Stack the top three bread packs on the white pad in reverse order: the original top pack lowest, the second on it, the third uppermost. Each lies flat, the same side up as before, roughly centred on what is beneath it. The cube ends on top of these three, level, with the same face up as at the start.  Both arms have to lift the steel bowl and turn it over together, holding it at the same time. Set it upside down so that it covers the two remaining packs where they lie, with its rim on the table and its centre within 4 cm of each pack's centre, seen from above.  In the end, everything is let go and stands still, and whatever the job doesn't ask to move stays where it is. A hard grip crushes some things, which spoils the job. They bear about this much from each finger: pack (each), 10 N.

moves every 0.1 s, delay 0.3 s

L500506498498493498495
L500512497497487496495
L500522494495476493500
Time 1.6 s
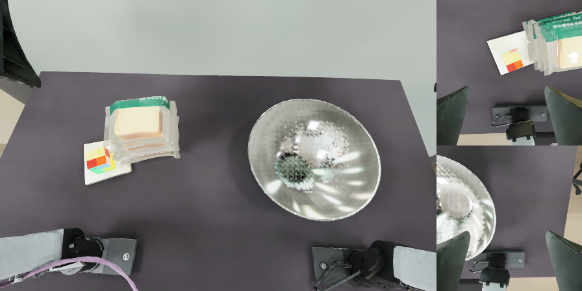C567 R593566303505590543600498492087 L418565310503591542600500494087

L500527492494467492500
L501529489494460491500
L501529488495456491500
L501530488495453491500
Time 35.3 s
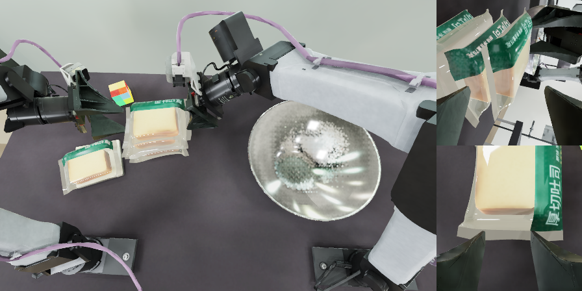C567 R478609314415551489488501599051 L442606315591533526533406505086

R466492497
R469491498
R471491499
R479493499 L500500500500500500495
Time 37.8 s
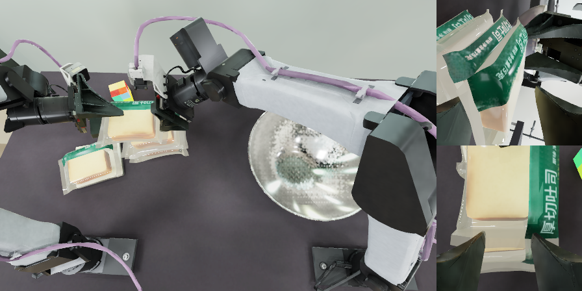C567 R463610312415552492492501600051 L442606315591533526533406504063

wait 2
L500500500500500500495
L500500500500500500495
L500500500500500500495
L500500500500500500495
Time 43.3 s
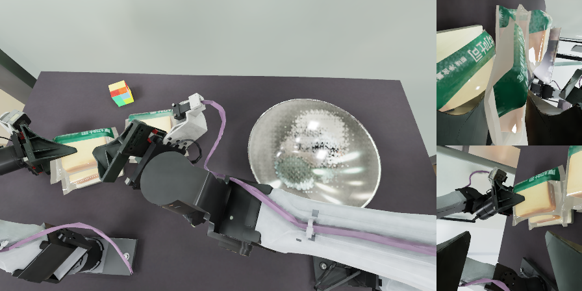C567 R454589285430521568540591513086 L409619299578535551534407513034

R535554519489532518500
R533545516492526513500
R530540513494521508500
R525530510497516503500
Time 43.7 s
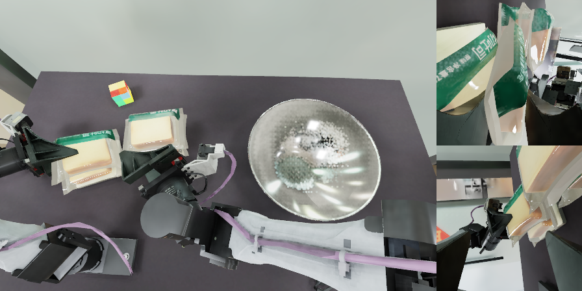C567 R457605288448522583518597485086 L409620299578535551533407514034

R521524508498512499500
R519522506499509496500
R518522506500508495500
R517522505500507494500
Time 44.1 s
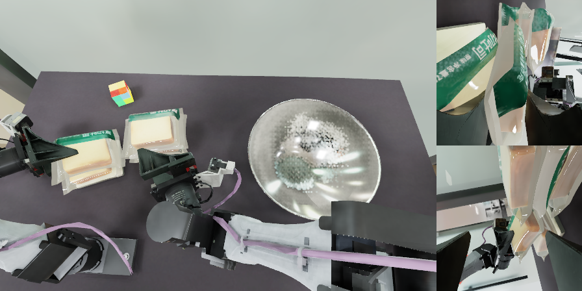C567 R461610290458521588502597477086 L409620299578536551533407514034

R516522505501506493500
R514519504501505494500
R509512503501504496500
R505504502501502498500
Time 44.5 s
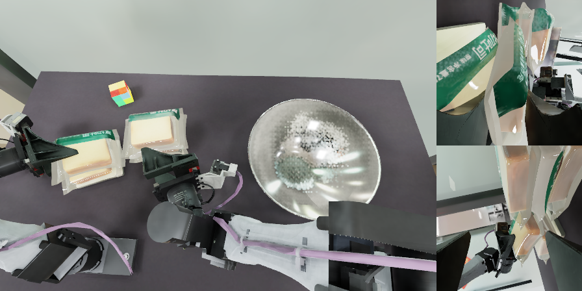C567 R462612291461522589500597476086 L409620299578536551533407514034

R502500501
hold
hold
hold
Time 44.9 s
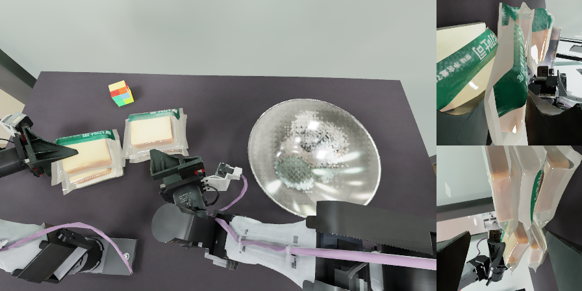C567 R465615291465523591503597477086 L409620299578536551533407514034

R496500508 L500500500500500500517
R492500516 L500500500500500500517
R489500521 L490497496499500502511
R487497524 L480494491498499504500
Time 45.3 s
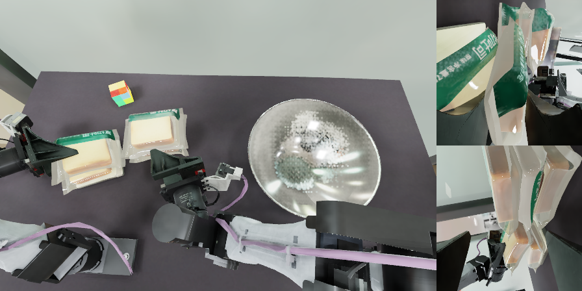C567 R465616291465522591503597477086 L409620299578536551533407514037

R487493521500497502500 L469491489498500507500
R486493518500497502500 L463491489500501511500
R488493512499497502500 L465486489500503512500
R489494507499497503500 L468481489499504512500
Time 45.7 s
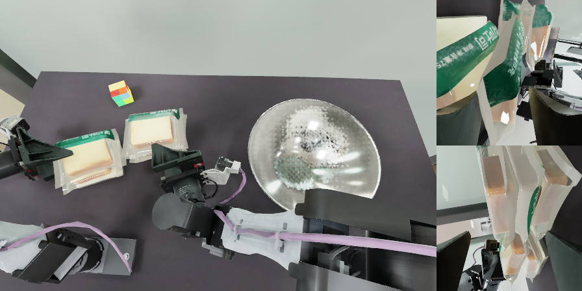C567 R465618297467523592506597477086 L407619296578537551532407518050

R491494504499497503500 L482479501495507521500
R491494504500498503500 L494478513492510529500
R492493504500498502500 L517469532491511533500
R492493504500498502500 L534461548491510533500
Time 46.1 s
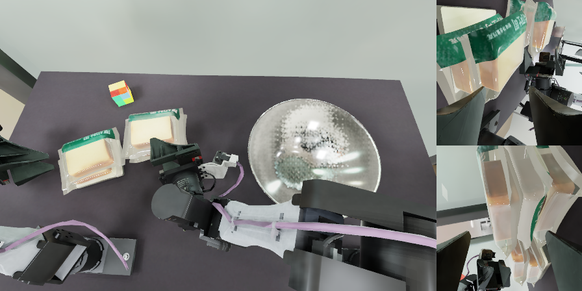C567 R464618299467523591506597477086 L397615293575545549540411521050

R494494504 L547464556491506529500
R496496502 L551470558491501526500
R498499501 L553480556492496524500
L554485554494494524500
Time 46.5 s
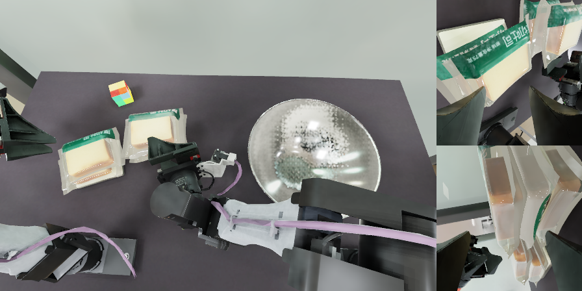C567 R462617300465523591505597477086 L404608304561571534572432514050

L557490550497492524500
L559495550499491524500
L558509541498490525500
L556518534498490526500
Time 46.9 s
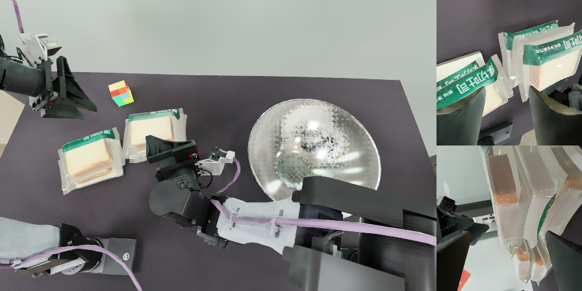C567 R462616300464523590504597477086 L425604322543587525588454510050

L542523524497490526500
L529525519497490525500
L513520513497491521500
L503515508497492517500
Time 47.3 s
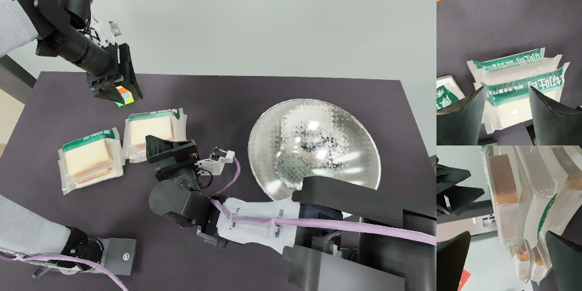C567 R462616300464523590504597477086 L448610333521596520597477510050

L498503509501494511500
L499495510504496507500
L501490509505498504500
L503490508505499502500
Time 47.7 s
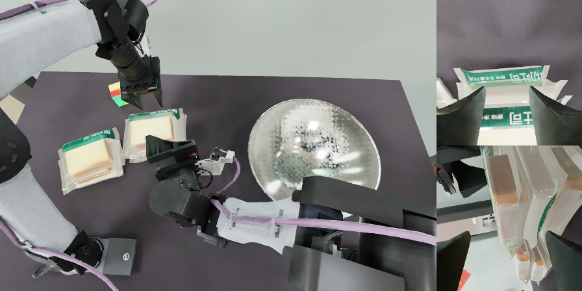C567 R462616300464523590504597477086 L454620334501599511599498516050

L504490507504500502500
L504491507504500502500
L504492506503500501500
L501496503
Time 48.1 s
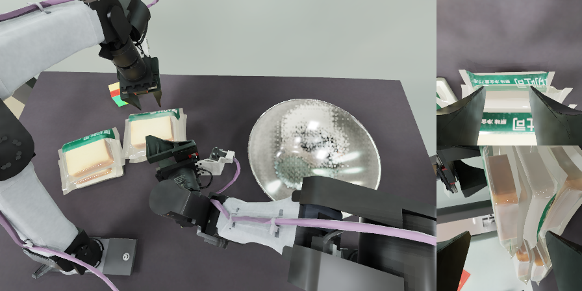C567 R462616300464523590504597477086 L452621335497599512598501518050

L500498501
hold
hold
hold
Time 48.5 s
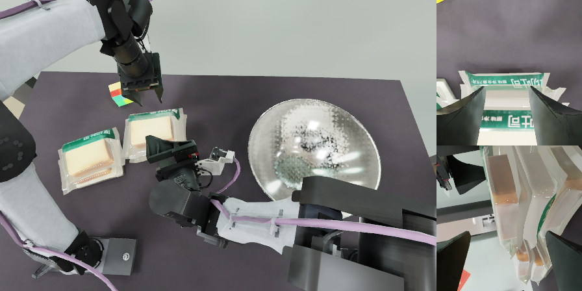C567 R462616300464523590504597477086 L453619336496599514598501518050

L502499490
L504500480
L505500470
L505496467
L504491472503500499500
L503492475503500499500
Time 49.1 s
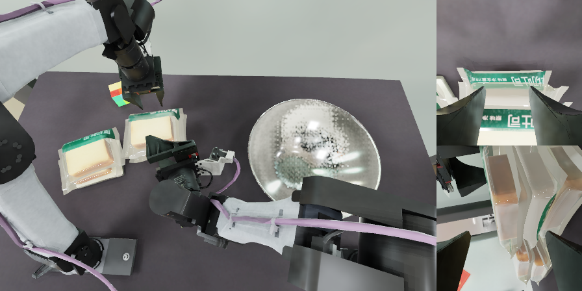C567 R462616300464523590504597477086 L454620333495599512598503518050

R500500500500500500495 L502495483
R500499500500500500495 L500497489
R500500500500500500495 L499498494
R500499500500500500495 L498498495
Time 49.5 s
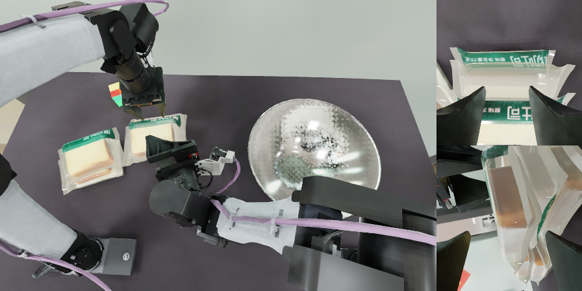C567 R462616300464523590504597477086 L456619325495599513599503517050

R500499500500500501495 L498497495
R500499500500500501495 L499496496
R500499500500500501495 L500497498
R500499500500500501495 L500500499
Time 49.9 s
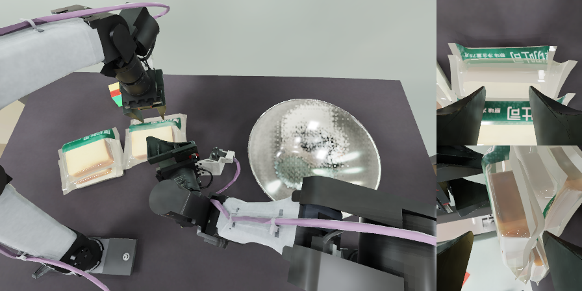C567 R462616300464523590505597477079 L456619323495599513598503517050

R500499500500500501495
R500499500500500500495
R500499500500500500495
hold
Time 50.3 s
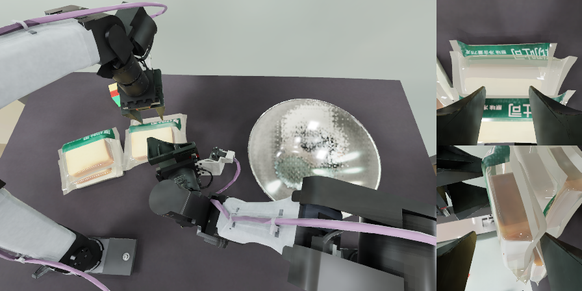C567 R462616300464523590505597477072 L456618323496599514598502517050

hold
hold
hold
hold
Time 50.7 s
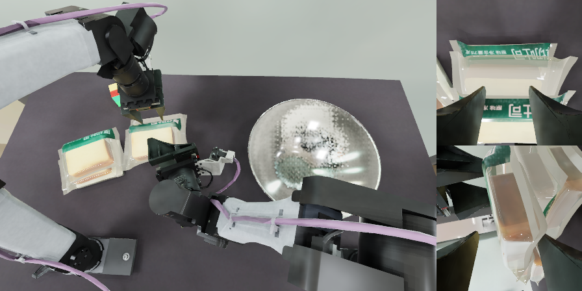C567 R462616300464523590505597477067 L456618323496599514598502517050

R500499500500500501495
R500499500500500501495
R500500500500500500495
R500500500500500500495
R500499500500500500495
R500500500500500500495
R500500500500500500495
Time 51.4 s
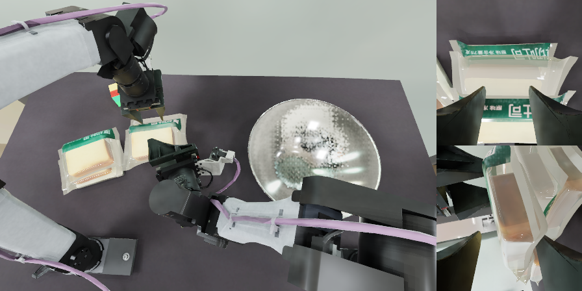C567 R462616300464523590505597477061 L456618323496599514598502517050

R500500500500500500495
R500499500500500500495
R500500500500500500495
R500499500500500500495
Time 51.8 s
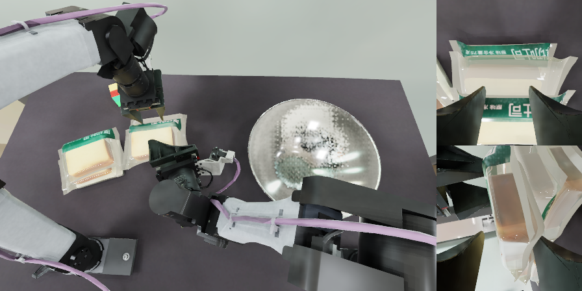C567 R462616300464523590505597477054 L456618323496599514598502517050

hold
hold
hold
hold
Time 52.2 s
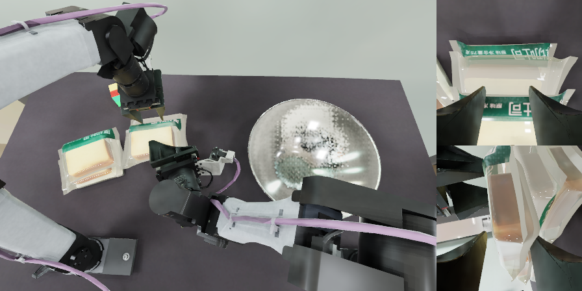C567 R462616300464523590505597477048 L456618323496599514598502517050

hold
R500500500500500501495
R500499500500500501495
R500500500500500500495
R500500500500500500495
R500499500500500500495
R500499500500500500495
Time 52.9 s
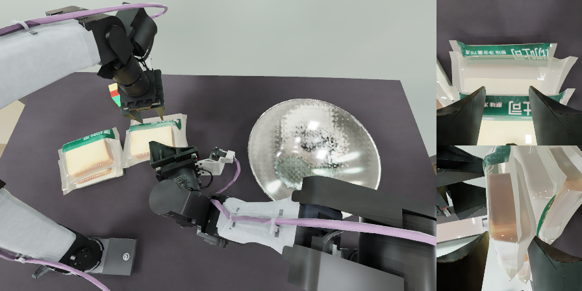C567 R462616300464523590505597477042 L456618323496599514598502517050

R500499500500500500495
R500500500500500500495
R500500500500500500495
R500499500500500500495
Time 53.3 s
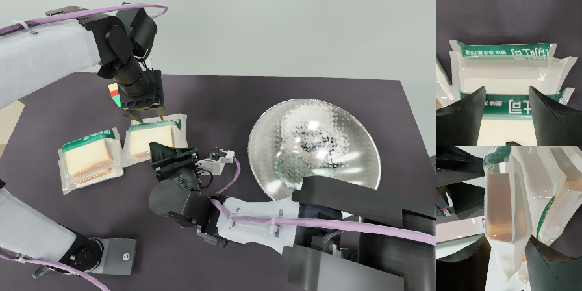C567 R462616300464523590505597477036 L456618323496599514598502517050

hold
R500499500500500501507
hold
hold
